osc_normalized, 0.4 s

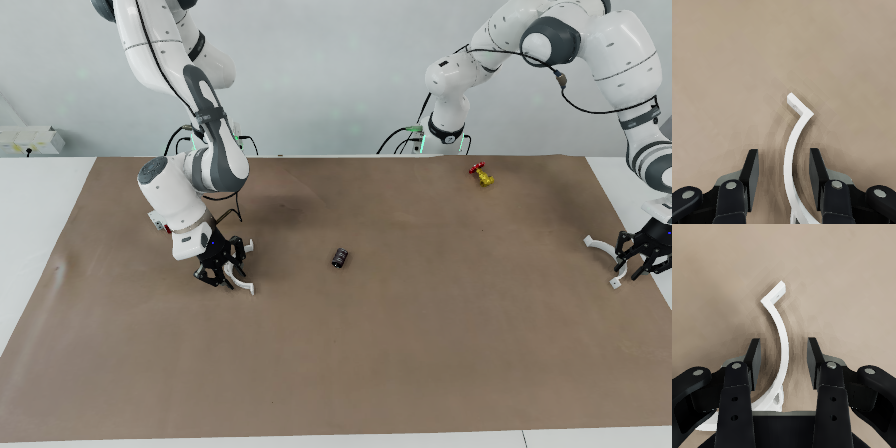R 591 -251 23, 24 34 -91, 78 -63 -2, 40. L 590 763 22, 34 -26 -91, -62 -79 -1, 40. Camera 1036 -32 885, -58 4 -82, 3 100 2

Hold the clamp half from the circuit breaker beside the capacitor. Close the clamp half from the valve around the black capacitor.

[0.000, -0.001, -0.006, -0.005, 0.004, -0.006, 0.37, 0.000, -0.002, -0.005, 0.001, 0.004, 0.000, 0.36]
